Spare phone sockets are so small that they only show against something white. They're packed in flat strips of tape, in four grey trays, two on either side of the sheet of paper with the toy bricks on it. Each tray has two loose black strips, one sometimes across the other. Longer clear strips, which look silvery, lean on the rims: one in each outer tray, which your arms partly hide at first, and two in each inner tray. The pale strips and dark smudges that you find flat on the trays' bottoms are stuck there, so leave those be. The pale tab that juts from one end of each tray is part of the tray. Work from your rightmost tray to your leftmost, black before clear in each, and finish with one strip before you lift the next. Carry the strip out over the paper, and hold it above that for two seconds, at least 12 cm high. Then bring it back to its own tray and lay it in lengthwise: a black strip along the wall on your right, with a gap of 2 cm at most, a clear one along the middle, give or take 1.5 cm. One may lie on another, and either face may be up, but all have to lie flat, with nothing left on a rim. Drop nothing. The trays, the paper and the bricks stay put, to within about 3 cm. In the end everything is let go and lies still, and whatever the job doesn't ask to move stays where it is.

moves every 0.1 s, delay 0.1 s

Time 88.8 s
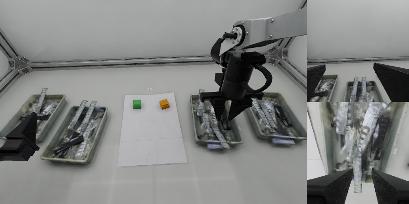C547 R552594319502598481600498503035 L423561303503500600600498497088

R496500491497499500500
R495500492
R495500492498499500500
R497500495
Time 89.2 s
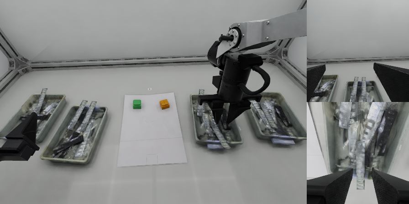C547 R550595316502597478600499505035 L423561303503500600600498497088

R499500497
R500500498
R500500498
R500499498
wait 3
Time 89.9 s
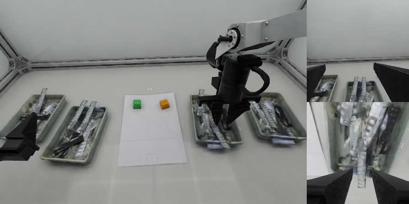C547 R550595315502597477600499506035 L423561303503500600600498497088

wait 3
R499508497
R499515495499499500500
R499517495
R499514496
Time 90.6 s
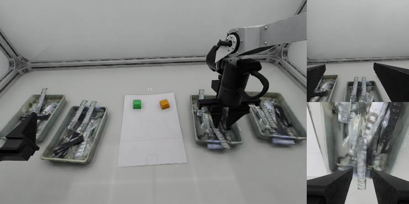C547 R550597314502597477600499505035 L423561303503500600600498497088

R499513497
R499511498
R499510498
R499509498
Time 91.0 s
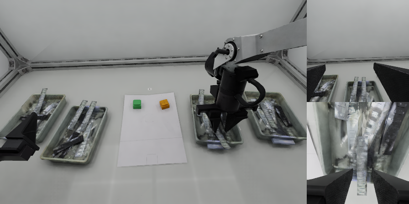C547 R550601313502597477600499505035 L423561303503500600600498497088

R499510498
R499507498
R500505499
R500504500
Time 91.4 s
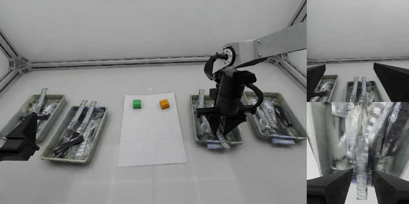C547 R550603312503597476600499506035 L423561303503500600600498497088

R499503500
R500503500
R500502500500500500475
R499502501500500500475
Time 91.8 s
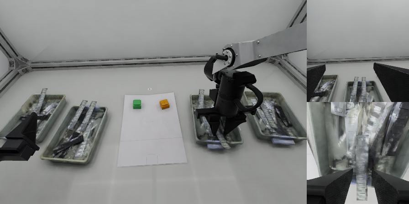C547 R550604312503597476600499506030 L423561303503500600600498497088

R500502500499500500485
R500501500500500500492
R500501500500500500492
R500501500500500500492
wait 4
R500491500
R500480500
R491465504502501500490
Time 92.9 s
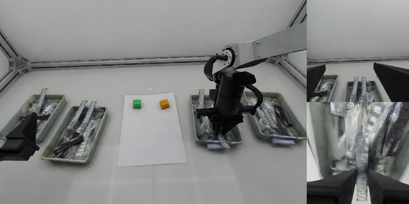C547 R550603311503597475600499506019 L423561303503500600600498497088

R481454510505502500490
R472461514507501501490
R468473514507501501490
R467481512506501500490
